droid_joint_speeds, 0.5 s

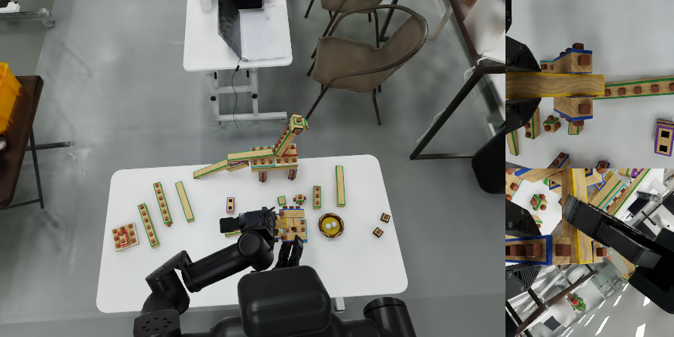R joints 9 -17 56 -103 9 40 -74, 344 -111 216, 92 -37 -11, -17 -64 75, 31. L joints -35 15 -68 -107 136 -70 69, 406 -49 208, 23 -31 -92, 97 1 23, 31. Camera 7 38 1464, 45 -2 -89, -7 -100 -1

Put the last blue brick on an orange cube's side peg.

[-0.01, 0.00, -0.01, -0.03, -0.01, 0.04, 0.02, 1.00, 0.00, 0.00, 0.00, 0.00, 0.00, 0.00, 0.00, 1.00]
